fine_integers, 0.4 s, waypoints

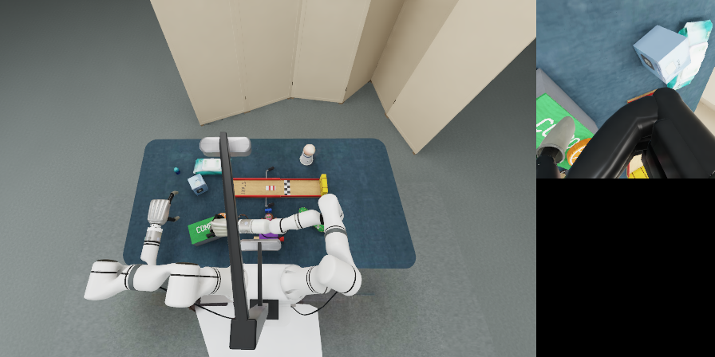R 269 193 140, 37 11 -92, -28 96 0, 91, tips -23 75 138, -29 158 144, -32 80 87, -42 81 67, -56 83 55. L 330 403 194, 45 -38 -81, 87 -2 49, 103, tips -1 69 141, 8 164 142, 18 80 84, 35 78 77, 50 82 63. Camera -43 -29 1260, 43 1 -90, -2 -100 -2
26911,19280,14042,-3935,27230,810,9098,-2316,7469,13817,-2947,15771,14384,-3209,8034,8674,-4230,8128,6698,-5628,8347,5451,32983,40301,19444,18831,16658,1113,10298,-94,6896,14081,762,16418,14228,1816,8016,8429,3508,7845,7677,5008,8235,6324

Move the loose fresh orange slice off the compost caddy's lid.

28929,20691,9372,-3954,26967,812,8792,-2317,7468,13817,-2947,15772,14384,-3207,8034,8671,-4230,8129,6697,-5627,8347,5451,32983,40301,19444,18831,16658,1113,10300,-95,6894,14081,762,16418,14228,1816,8016,8428,3508,7845,7677,5008,8235,6324
